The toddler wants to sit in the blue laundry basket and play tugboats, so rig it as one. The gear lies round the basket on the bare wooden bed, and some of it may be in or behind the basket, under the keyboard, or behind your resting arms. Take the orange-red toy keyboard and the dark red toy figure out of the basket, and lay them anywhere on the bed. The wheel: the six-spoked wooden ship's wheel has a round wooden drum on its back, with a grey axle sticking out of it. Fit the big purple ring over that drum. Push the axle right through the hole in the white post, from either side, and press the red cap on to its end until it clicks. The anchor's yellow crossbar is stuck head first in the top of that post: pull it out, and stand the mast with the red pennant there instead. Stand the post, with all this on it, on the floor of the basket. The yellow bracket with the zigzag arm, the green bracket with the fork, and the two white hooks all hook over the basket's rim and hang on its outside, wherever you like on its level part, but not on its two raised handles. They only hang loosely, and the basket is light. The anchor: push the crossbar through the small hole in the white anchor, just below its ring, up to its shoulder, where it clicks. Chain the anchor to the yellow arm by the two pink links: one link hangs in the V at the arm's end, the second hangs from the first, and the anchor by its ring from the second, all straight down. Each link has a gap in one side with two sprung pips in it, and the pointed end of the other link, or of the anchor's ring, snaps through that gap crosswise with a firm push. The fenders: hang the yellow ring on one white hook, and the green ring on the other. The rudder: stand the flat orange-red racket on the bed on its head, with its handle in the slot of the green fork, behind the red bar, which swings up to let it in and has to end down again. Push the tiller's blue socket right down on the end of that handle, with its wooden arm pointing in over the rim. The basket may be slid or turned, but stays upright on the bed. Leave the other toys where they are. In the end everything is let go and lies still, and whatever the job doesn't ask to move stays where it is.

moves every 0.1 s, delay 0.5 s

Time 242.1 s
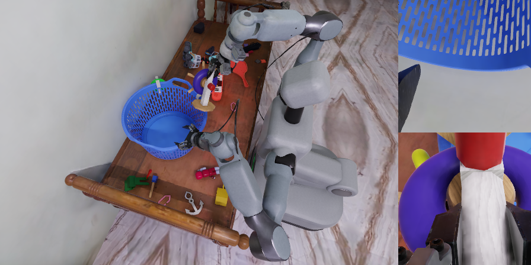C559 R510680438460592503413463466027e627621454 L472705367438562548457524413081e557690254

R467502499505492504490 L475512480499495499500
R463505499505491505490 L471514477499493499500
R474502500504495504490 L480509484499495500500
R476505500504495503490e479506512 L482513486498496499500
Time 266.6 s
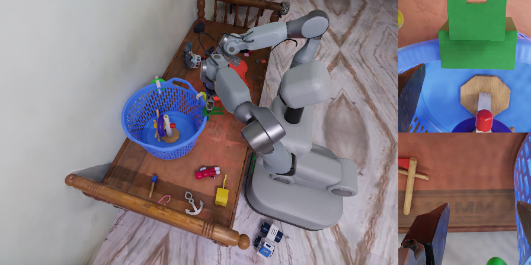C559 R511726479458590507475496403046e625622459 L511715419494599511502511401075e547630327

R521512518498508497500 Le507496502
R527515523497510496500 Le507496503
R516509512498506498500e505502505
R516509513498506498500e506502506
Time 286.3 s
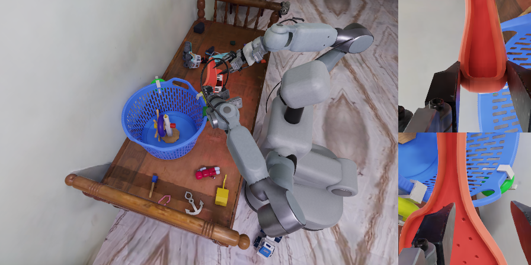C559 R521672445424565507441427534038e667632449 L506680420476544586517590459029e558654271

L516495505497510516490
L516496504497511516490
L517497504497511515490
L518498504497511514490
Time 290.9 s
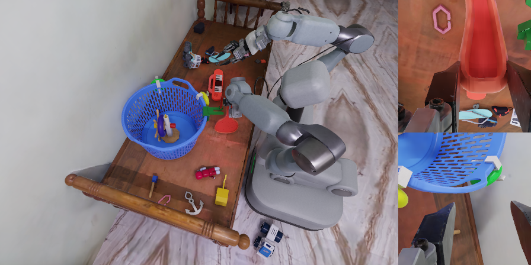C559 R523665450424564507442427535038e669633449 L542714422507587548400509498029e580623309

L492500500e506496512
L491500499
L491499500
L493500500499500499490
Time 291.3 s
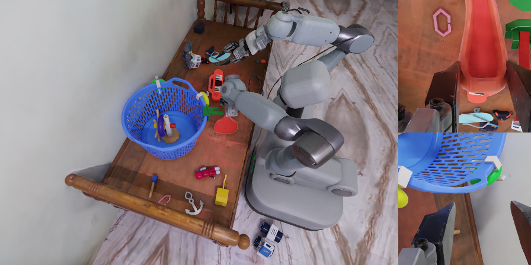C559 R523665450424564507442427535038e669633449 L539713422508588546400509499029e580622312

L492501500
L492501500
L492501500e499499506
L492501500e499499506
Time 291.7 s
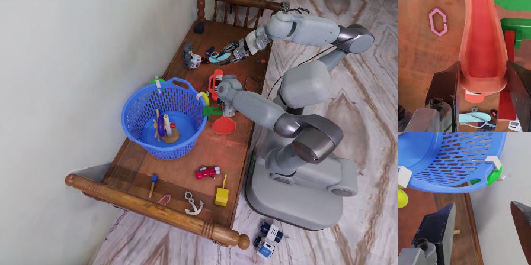C559 R523665450424564507442427535038e669633449 L536713421508588546400510499029e580621315

L491501499
L492501500
L492501500
L492501500
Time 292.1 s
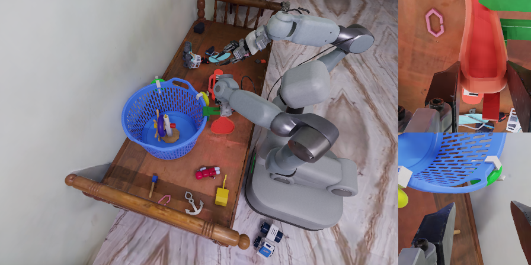C559 R523665450424564507442427535038e669633449 L533713421509588546401510499029e578621316

L492501500
L493500500
L493500500
L492500500
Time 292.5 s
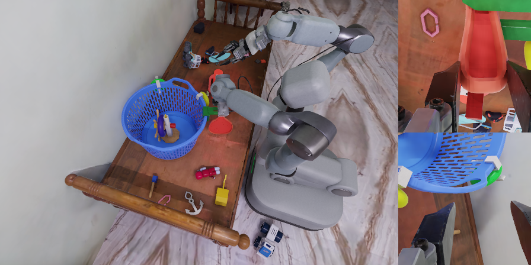C559 R523665450424564507442427535038e669633449 L530713421509589546401510499029e577621318

L493503500
L495506500
L496508500
L497508500
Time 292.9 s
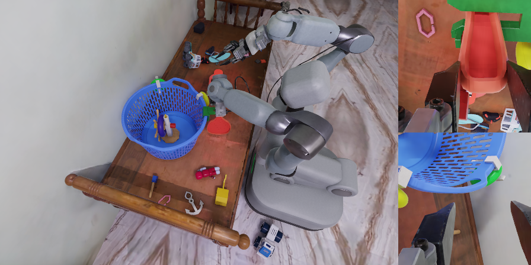C559 R523665450424564507442427535038e669633449 L527713421509589546401510499029e575621318

L497508499
L498506499
L499504499
hold
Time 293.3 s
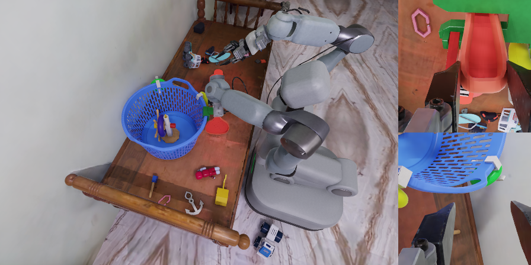C559 R523665450424564507442427535038e669633449 L525715421509588546401510499029e573622319

hold
hold
hold
hold
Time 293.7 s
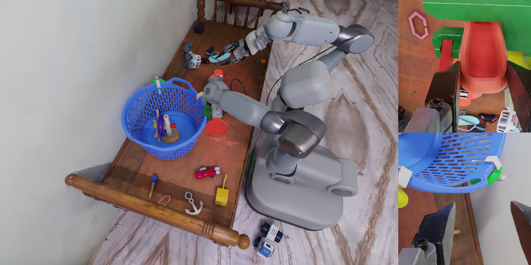C559 R523665450424564507442427535038e669633449 L524717421509588546401510499029e572622319

hold
L500500500500500500514
L500500500500500500512
L500500500500500500510
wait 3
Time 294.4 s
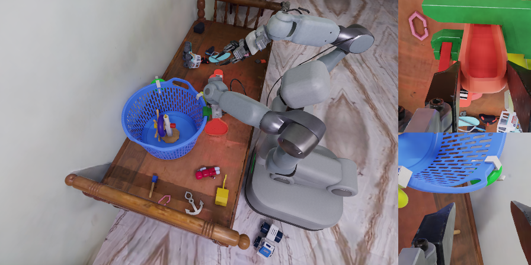C559 R523665450424564507442427535038e669633449 L524717421509589546401510499029e571622319

hold
hold
hold
hold
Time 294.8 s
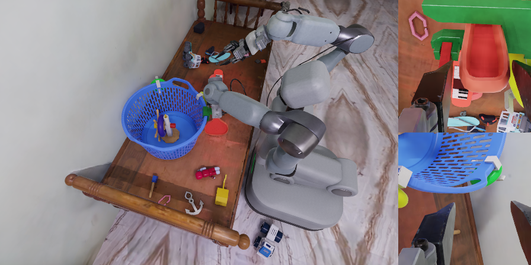C559 R523665450424564507442427535038e669634451 L524717421509589546401510499039e572622318

hold
R505511497497496499462 L499487492
R509523494494492498462 L497474485
R509525496494492498474 L494470487
R509524496494492497494 L489480481504500502500
R509525495494492497500 L485488473506501503500
R509526495494492497500 L485492468506501503500e511506473
R506517496496495498500e502511521 L493495482504501502500e513501491
R506517496496494498500e501512523 L490498480504501502500
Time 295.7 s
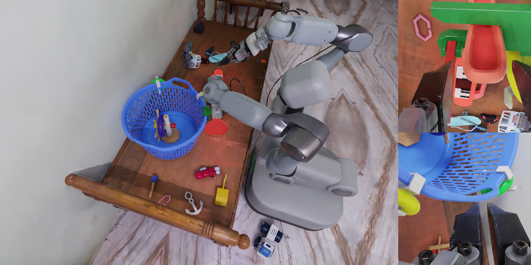C559 R525672448425566495437430533000e671636457 L522709415509588546401510500039e574623312

R508521494495492498500 L487500473505502503500
R510526495493492497500 L483500468507501503500
R507517496496495498500 L491500481505501501500
R506517496496494498500 L490501480504501501500
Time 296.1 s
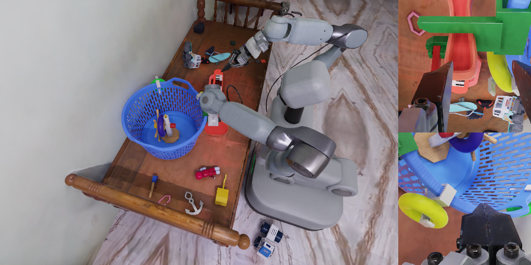C559 R528680447428567484432434532000e672641465 L518706406506585552400507502039e576625303

R508521494495492498500 L486501474505503503500
R510526495493492497500 L483501469507502503500
R507518496496494498500e498514519 L489499480505501502500
R506517496496494498500e497514520 L488501481503501502500
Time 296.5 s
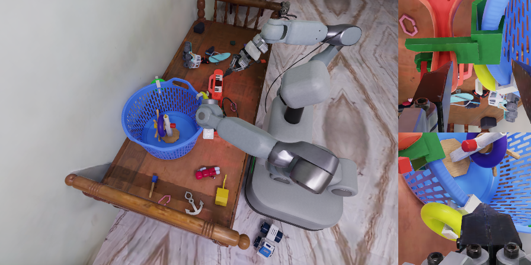C559 R531688445432568473427439530000e672646474 L512707396505581558400503504039e576629294

R508521494495492498500 L483503476503502504500
R510526494493492497500 L478504471504501503500
R507517495495495498500 L486501481503500502500
R503507498 L484505483501500502500
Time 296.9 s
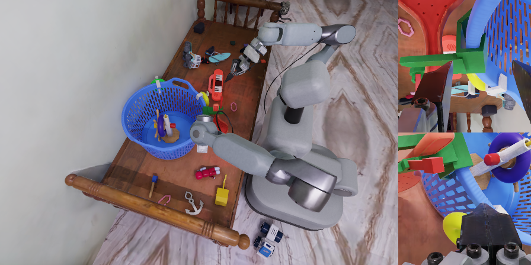C559 R534695444437567461423442526000e671651481 L507708386504577564400499508039e575635284

R500502499 L480509479499501503500
L476513475499500503500
L484507484
L484510486498500501500
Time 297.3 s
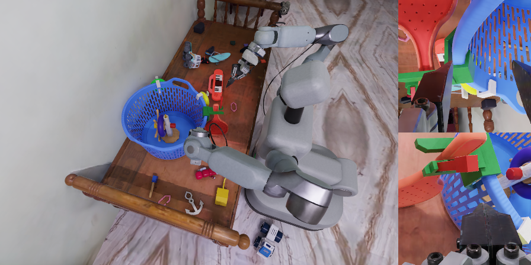C559 R537703442443566451419446522000e670656488 L500710376502575566401493510039e574640278

L479515482496501503500
L475518479496500503500
L484511487
L483513489496500501500
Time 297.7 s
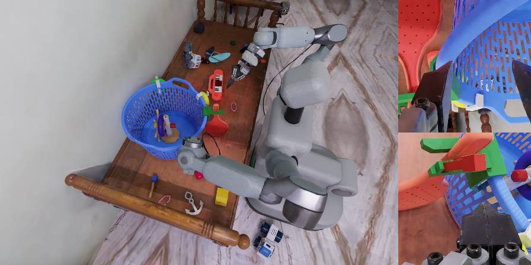C559 R537703442443566451419446522000e670656488 L492715368500576565401490512039e571642277

L478518487493500502500
L475522485493500503500
L483513490496500502500
L484515492494499501500
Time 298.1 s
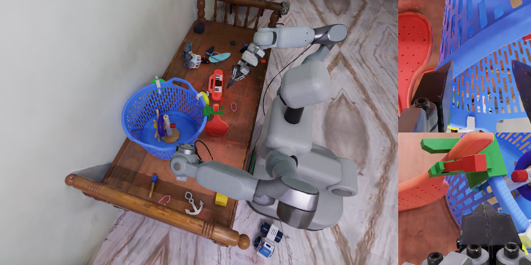C559 R537704442443566450419446522000e670656489 L485721361498579561402487513039e566643278

L478520490491499502500
L476524489490500503500
L484515493494500502500
L484515494494499501500
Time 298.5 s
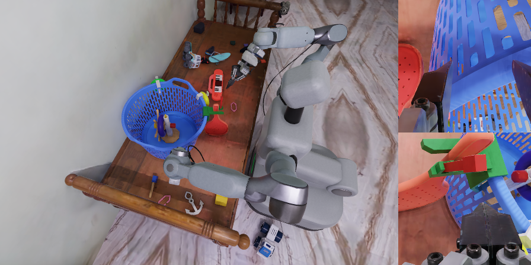C559 R537704442443566450419446522000e669656489 L478728357496583555402486514039e561642282

L478520491491499502500
L476525489490499502500
L484516493494500502500
L484516493493500502500
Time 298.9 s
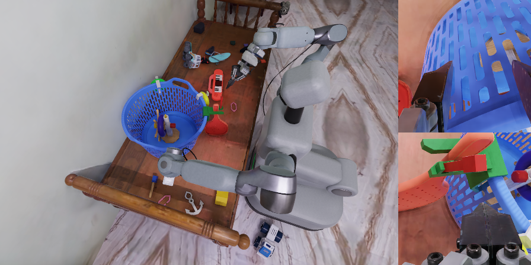C559 R537704442443566450419446522000e669656489 L470736353493589545402485515039e554641288

L478520492491499502500
L476525491490499502500
L483516493493499501500
L484516493493499501500
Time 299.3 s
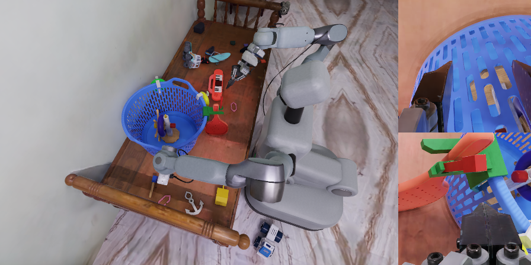C559 R537704442443566450419446522000e669656489 L462745349491593535403484516039e548641294

L478520491491500503500
L477524491491500502500
L484516494494499501500
L486512494495499502500
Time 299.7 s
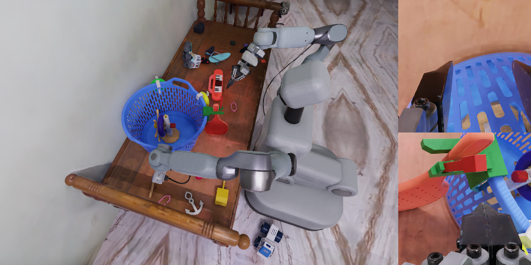C559 R537704442443566450419446522000e669656489 L455753346488597523403484517039e541642302

L486511495494500502500
L488512495495500501500
L489509496496499501500
L491507497497499501500
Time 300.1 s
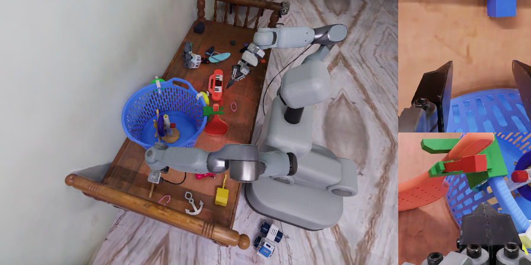C559 R537704442443566450419446522000e669656489 L447762342486598513403484518039e534644308

L492505498497500501500
L493504498
L493503498498500501500
L494504498497500501500
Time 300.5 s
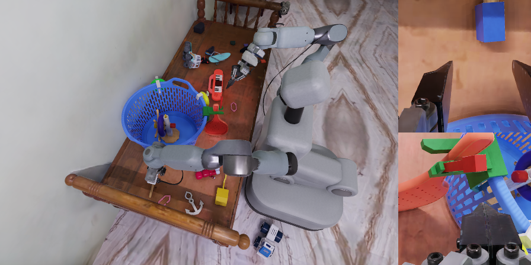C559 R537704442443566450419446522000e669656489 L443766340484599506403483519039e530647313

L494504498
L496502499
L497500500
hold
